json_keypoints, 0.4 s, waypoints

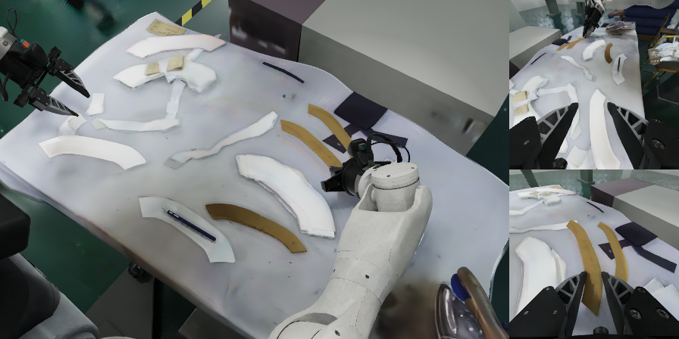R 607 -172 46, 41 59 -70, 82 -57 0, 28. L 368 337 151, 23 -69 -68, -95 -31 0, 50. Camera 43 -345 945, 43 31 -85, 58 -82 0
{"right": {"points": [557.7, -242.4, 129.0, 587.2, -157.9, 45.7, 626.5, -185.1, 45.6]}, "left": {"points": [340.7, 420.0, 233.1, 334.8, 325.9, 151.0, 401.3, 347.5, 151.3]}}

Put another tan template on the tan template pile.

{"right": {"points": [448.8, -246.2, 148.5, 457.4, -158.1, 65.7, 489.7, -167.8, 65.6]}, "left": {"points": [340.6, 420.0, 233.1, 334.4, 325.9, 151.0, 401.5, 347.6, 151.2]}}
